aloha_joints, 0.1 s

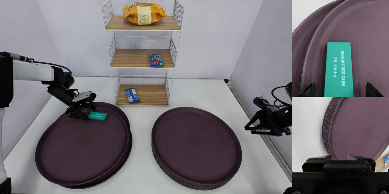R joints -16 78 57 -65 -31 -8, 246 -379 149, 19 48 -85, 7 86 50, 33. L joints -2 126 90 -61 45 99, 380 266 72, -12 -70 -71, -99 15 2, 67. Camera -84 5 589, 75 0 -66, 1 -100 1
[-0.040, 2.194, 1.566, -1.057, 0.792, 1.721, 0.70, -0.276, 1.362, 0.990, -1.127, -0.544, -0.132, 0.35]

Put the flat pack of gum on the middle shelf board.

[-0.041, 2.184, 1.570, -1.055, 0.787, 1.733, 0.71, -0.276, 1.363, 0.990, -1.127, -0.545, -0.133, 0.36]
